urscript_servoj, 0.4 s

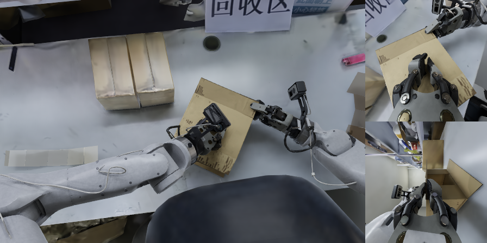R joints -70 -26 38 -88 58 -36 30, 410 -203 112, 59 81 0, 0 0 -100, 2. L joints 26 -58 3 -113 33 22 -20, 355 -102 135, 43 -75 -50, -87 -49 -1, 0. Camera 191 34 969, 22 -3 -97, -12 -99 0
servoj([-1.2278, -0.4542, 0.6659, -1.5393, 1.0137, -0.6237, 0.5255]) # right
rq_move(250) # right
servoj([0.4559, -1.0048, 0.0553, -1.9672, 0.5825, 0.3898, -0.3441]) # left
rq_move(255) # left

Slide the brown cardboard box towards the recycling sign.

rq_move(255) # right
servoj([0.4177, -0.9811, 0.0271, -2.0273, 0.5544, 0.4060, -0.3992]) # left
